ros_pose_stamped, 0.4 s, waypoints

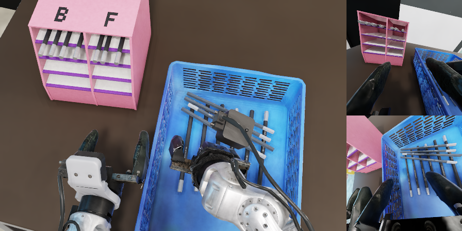R 348 38 84, 59 32 -74, 13 -94 -30, 71. L 315 166 107, 99 11 -9, 13 -96 24, 71. Camera 77 0 730, 43 14 -89, 30 -95 0
right_pose: {position: {x: 0.3476, y: 0.0379, z: 0.0844}, orientation: {x: -0.932, y: -0.014, z: -0.322, w: 0.168}}
right_gripper: {position: 0.0714}
left_pose: {position: {x: 0.3147, y: 0.1663, z: 0.1074}, orientation: {x: 0.727, y: 0.130, z: 0.672, w: 0.046}}
left_gripper: {position: 0.0714}

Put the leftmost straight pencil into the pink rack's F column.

right_pose: {position: {x: 0.3409, y: 0.0400, z: 0.0830}, orientation: {x: -0.941, y: -0.028, z: -0.301, w: 0.150}}
